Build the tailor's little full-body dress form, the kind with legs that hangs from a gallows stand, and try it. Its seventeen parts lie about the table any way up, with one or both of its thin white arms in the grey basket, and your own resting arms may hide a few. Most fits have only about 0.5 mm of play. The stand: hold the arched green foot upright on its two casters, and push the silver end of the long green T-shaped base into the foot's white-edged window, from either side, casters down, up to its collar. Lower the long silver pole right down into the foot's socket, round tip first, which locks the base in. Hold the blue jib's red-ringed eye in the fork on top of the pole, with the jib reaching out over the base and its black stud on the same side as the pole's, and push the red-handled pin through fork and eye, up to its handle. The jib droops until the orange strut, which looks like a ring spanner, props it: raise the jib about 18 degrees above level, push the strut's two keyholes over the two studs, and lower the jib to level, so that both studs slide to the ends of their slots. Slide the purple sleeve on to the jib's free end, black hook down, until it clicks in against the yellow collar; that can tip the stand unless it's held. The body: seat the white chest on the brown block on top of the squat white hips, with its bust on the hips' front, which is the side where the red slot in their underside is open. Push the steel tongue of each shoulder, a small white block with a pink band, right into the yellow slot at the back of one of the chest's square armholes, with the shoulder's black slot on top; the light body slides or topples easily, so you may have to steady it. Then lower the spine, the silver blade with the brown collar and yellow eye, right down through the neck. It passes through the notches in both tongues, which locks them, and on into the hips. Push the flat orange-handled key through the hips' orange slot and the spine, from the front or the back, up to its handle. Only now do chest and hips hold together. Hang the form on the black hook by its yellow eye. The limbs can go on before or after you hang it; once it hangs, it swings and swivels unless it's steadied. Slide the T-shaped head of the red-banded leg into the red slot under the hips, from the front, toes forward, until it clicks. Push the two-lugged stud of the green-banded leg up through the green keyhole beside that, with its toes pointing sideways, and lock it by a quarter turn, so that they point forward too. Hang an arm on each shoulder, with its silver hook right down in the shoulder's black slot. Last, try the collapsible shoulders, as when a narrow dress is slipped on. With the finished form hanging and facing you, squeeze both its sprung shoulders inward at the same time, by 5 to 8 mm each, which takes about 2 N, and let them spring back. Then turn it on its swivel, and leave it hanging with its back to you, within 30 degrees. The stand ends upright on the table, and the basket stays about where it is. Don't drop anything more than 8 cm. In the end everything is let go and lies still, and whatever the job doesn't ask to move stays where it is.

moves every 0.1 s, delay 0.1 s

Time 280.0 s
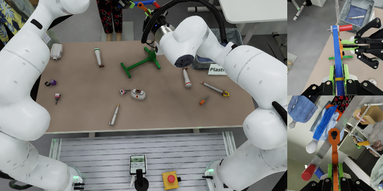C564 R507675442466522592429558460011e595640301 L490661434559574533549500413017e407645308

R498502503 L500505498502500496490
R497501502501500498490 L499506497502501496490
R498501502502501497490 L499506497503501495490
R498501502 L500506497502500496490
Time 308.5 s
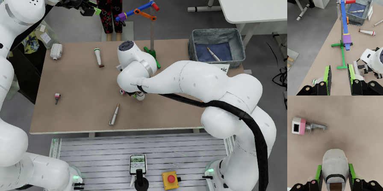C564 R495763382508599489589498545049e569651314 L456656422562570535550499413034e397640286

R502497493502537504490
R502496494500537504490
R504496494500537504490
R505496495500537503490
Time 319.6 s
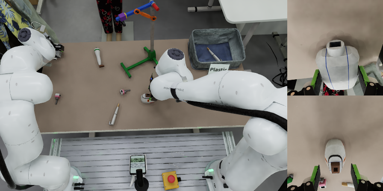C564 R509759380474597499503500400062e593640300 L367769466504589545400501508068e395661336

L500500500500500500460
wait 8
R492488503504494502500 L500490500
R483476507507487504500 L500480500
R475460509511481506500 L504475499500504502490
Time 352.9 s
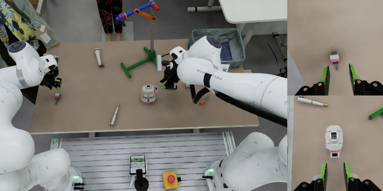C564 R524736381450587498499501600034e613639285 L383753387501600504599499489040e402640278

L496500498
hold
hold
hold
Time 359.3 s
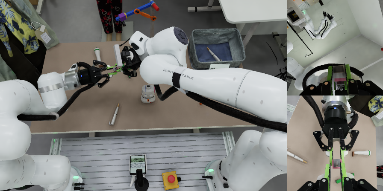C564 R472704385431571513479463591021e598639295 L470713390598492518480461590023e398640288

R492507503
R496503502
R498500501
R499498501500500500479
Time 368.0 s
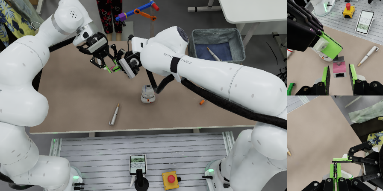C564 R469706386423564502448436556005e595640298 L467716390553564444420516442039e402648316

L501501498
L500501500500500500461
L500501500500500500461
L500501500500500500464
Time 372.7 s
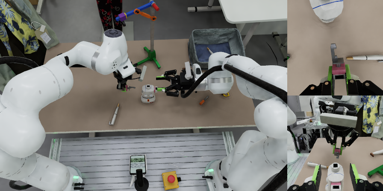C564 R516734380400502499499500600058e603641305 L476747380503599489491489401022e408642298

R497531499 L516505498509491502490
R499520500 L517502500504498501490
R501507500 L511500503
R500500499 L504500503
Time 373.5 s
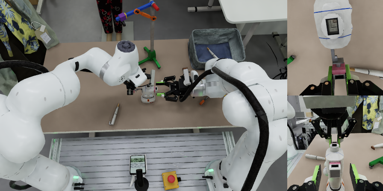C564 R516746380400500499499500600058e587645314 L484749379500600501501501400022e409642297

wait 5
R493500500
R485500500
R479501501
R478501502499500500500
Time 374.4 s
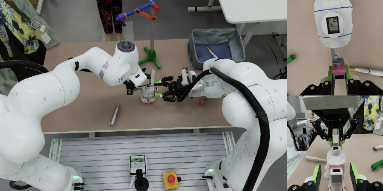C564 R511745380400500498498500600058e586645314 L484749379500600501501501400022e409642297

R481501503
R482502503
R486502502
R489501502
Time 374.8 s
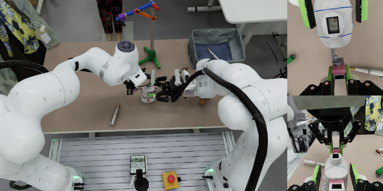C564 R503746379400500498498501600058e583645313 L484749379500600501501501400022e409642297

R495500502
R498501502
R499501501500500500460
R499501501500500500460
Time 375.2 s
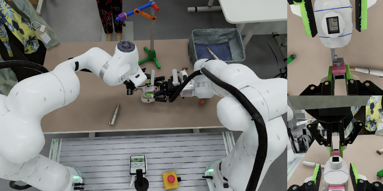C564 R502745380400500498498501600054e582646313 L484749379500600501501501400022e409642297

R499501501500500500460
R499501501500500500460
R500501501500500500460
R500501501500500500460
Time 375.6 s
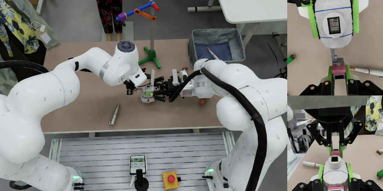C564 R502745380400500498498501600041e582646314 L484749379500600501501501400022e409642297

R500501500500500500460
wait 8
L502499499
L504499499501499498490
L506499499
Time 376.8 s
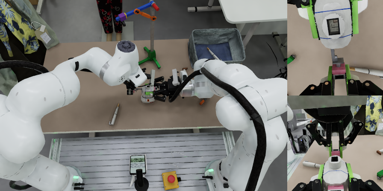C564 R502745380400500498498501600041e582646314 L484749379501600501502501400022e409642297

L506501499
L506501499
L507501500
L507501500
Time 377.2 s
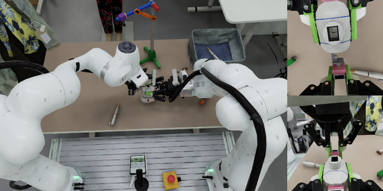C564 R502745380400500498498501600041e582646314 L486749379502600502502502400022e410642297

L507501500
L507501501
L506501501
L507500500
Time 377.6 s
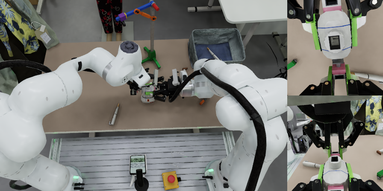C564 R502745380400500498498501600041e582646314 L489749379502600502502502400022e411643298

L508500500
L506500500
L506500500
L507500500
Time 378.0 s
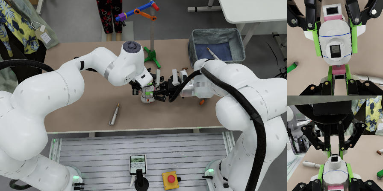C564 R502745380400500498498501600041e582646314 L491749379502600502502502400022e411643299

L507500500
L507500501
L506500501
L506500500
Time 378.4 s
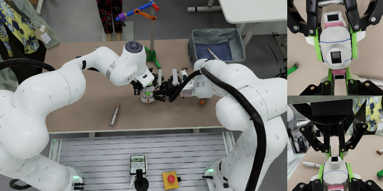C564 R502745380400500498498501600041e582646314 L493749379502600502502502400022e412643300

L506500500
L504500500
L505500500
L506500500
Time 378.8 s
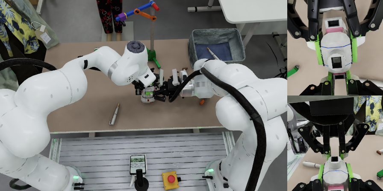C564 R502745380400500498498501600041e582646314 L494749379502600502502502400022e413644301

L504500500
L503500501
L502501501
L502501501
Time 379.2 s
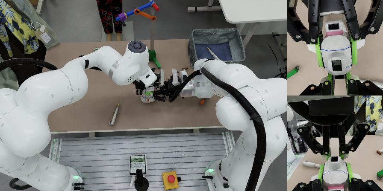C564 R502745380400500498498501600041e582646314 L495749379502600502502502400022e413644301

L502501500
L502501500
hold
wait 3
R500501500500500500514 L500500500500500500514
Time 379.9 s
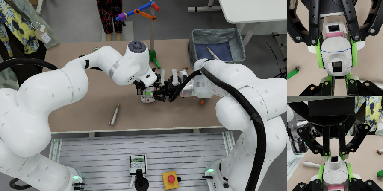C564 R502745380400500498498501600041e582646314 L496749379502600502502502400022e413644302

R500501500500500500513 L500500500500500500513
R500501500501500500513 L500500500500500500513
R500499500501500500507 L500500500500500500506
R500497500
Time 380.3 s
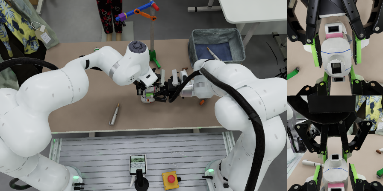C564 R502746380400500498498500600054e581646314 L496749379502600502502502400035e413644302

R500498500
hold
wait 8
R512500499 L499491500
R524500499 L499482500
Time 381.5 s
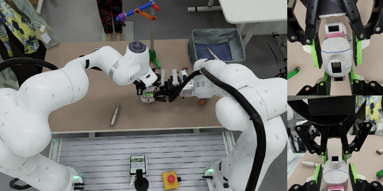C564 R503746380400500498498500600054e583646314 L496748379502600502502502400035e413644301

R536499501499501500493 L499475500
R537500501498501499493 L500476499
R543504503495502496495 L500482499
R550506505493503493500 L500485499
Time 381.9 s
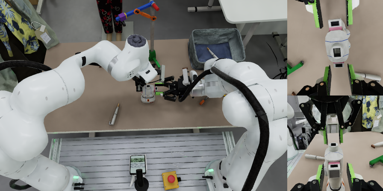C564 R519747381400503500500504600047e590644313 L495738379501600502502502400035e412643298

R560507506493504490500 L501493499
R562506504493505489500
R563507502494506488500 L501502500
R563508500495507487500
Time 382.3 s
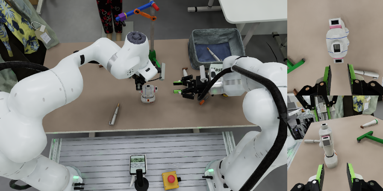C564 R546751385402521507510512599047e606642305 L495736379501600502502502400035e411643298

R563507499496508486500
R563506498496508486500
R563506496497508486500
R563507495497508485500
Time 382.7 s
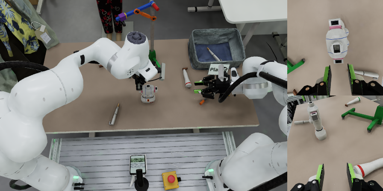C564 R574754386411541518525512596047e622641289 L495736379502600502502502400035e411643298

R563506492497510484500
R563504491497510484500
R562503488497511484500
R560502487496511484500
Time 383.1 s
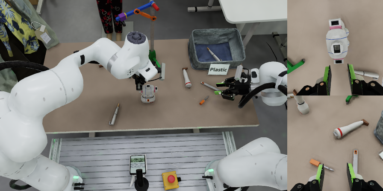C564 R603756384427562530543506590047e626643272 L495736379502600502502502400035e411643298

R550501487497509486500
R542500487497507489500
R530501491497506492500
R522500493498505494500
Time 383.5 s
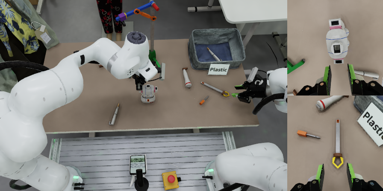C564 R623756380444574536554500584047e622645262 L495736379502600502502502400035e411643298

R509500496499502498500
R502501497
R498501500
hold
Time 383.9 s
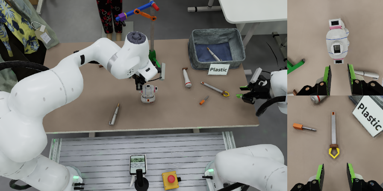C564 R625755379446576537555499583047e620645260 L495736379502600502502502400035e411643298

hold
hold
hold
hold
hold
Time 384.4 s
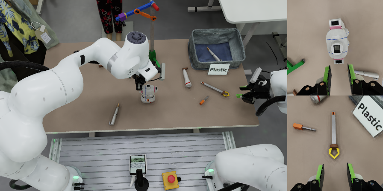C564 R625756379446576536555499583047e621645262 L495736379502600502502502400035e411643298

hold
R493510504
R487520507501500501500
R483527511
R484526512
R485521512
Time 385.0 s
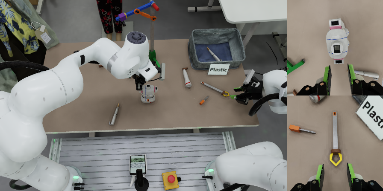C564 R618765382445575537555500584047e624643269 L495736379502600502502502400035e411643298

R486521511
R489516508
R493512507
R497505504
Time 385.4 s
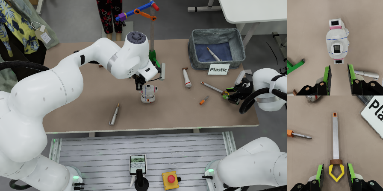C564 R613772386445575537555500583047e626642279 L495736379502600502502502400035e411643298

R500502501
R501500500500501500460
R501500499500501500460
R500500499500500500460
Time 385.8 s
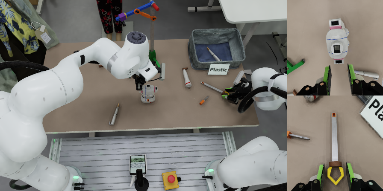C564 R613772386445575537556500583033e626642280 L495736379502600502502502400035e411643298

R500500499500500500466
R500500499500500500470
R500500499500500500470
R500500500500500500470
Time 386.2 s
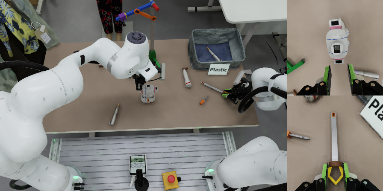C564 R613772386445575537556500583030e626643278 L495736379502600502502502400035e411643298

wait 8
R499486500 L493502497492494496500
R498473500501499500490 L486505495484488491500
R482460506504488495490 L481501498478483484500
R467460510507478490490 L484495497476480479500
R454460515507473485490 L491483501477480475500
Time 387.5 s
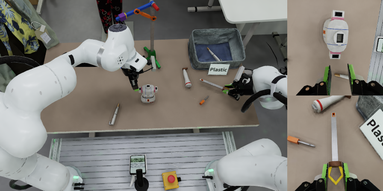C564 R606758389445577533540490591030e625644270 L490736377527593476524469408035e408643299

R454461514509472483490 L494477507480479474500
R455459508511472482490 L497474513485482475500
R455458505512473482490 L496473515489484477500
R456457501512474481490 L497477514493488483500
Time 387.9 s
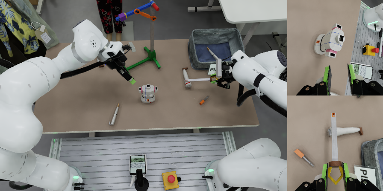C564 R585740394454585525492468594030e624644266 L488725383566569470530439427035e404642299

R458457500513475479490 L497483511496492488500
R459460499513476478490 L500492504498496495500
R459462498513477477490
R457468499513478475490 L499501498
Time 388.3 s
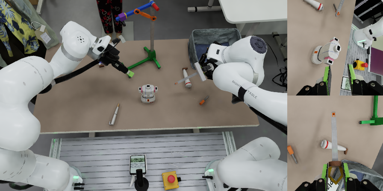C564 R566722393472591530446459574030e621645262 L487721386575560473529433431035e402642299

R455470500514479474490
R450475499513480475490
R449476500513480476490
R446476496514480477490
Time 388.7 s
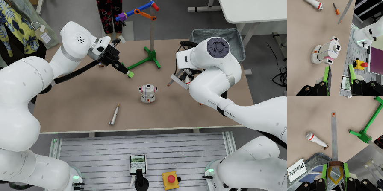C564 R543710392493589545413472541030e616643263 L487721386575560473529433431035e402642298

R444476493515482479490
R445477488515483482490
R445477486514484484490
R454481486512487488490
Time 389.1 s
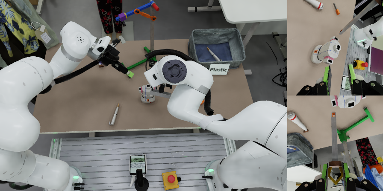C564 R518699386499577564401492509030e610641266 L487721386575560473529433431035e402642298

R460484487510489490490
R480500494506494494490
R494513498502499498490
R502512503
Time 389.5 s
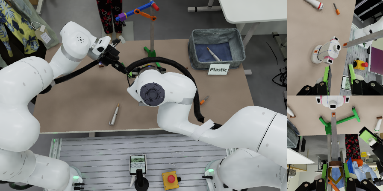C564 R507698381499571571400500498030e607641268 L487721386575561473529433431035e402642298

R501503502
R502498502
R502499501
R502499501
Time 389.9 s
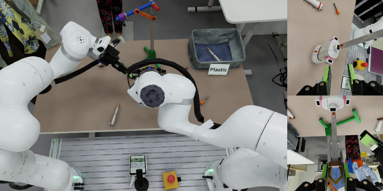C564 R507699381498570571400499498030e606641268 L487721386575561473529433431035e402642298

R502499501
R502500501
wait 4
R499500500499499500490
R497500500497499500490
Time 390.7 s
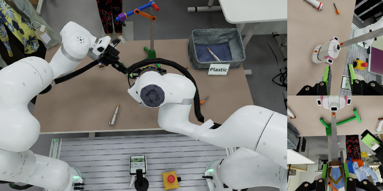C564 R507699381499570571400500498030e606641268 L487721386575561473529433431035e402642298

R497500500
R498500500
hold
hold
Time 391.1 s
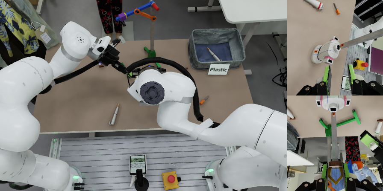C564 R506699381498572569400500497030e606640269 L487721386575561473529433431035e402642298

hold
hold
R500502500500501500490
R500503501500502500490
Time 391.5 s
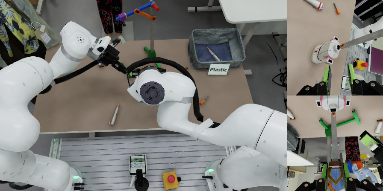C564 R507699381498572569400500498030e606640269 L487721386575561473529433431035e402642298

R499504501
R499503501
R500503501
R500503500
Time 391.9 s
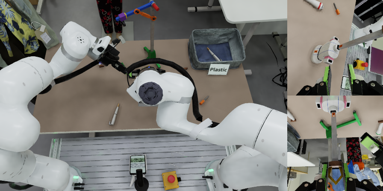C564 R507701381499572569400500499030e606640269 L487721386575561473529433431035e402642298

R499504500
R499504501
R499505501
R499507501
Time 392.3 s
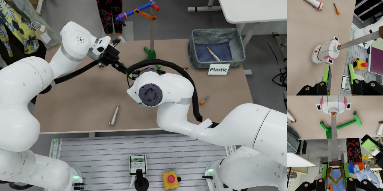C564 R507703381500572569400500499030e605640270 L487721386575561473529433431035e402642298

R499506501
R500506501
R500506501
R499506501
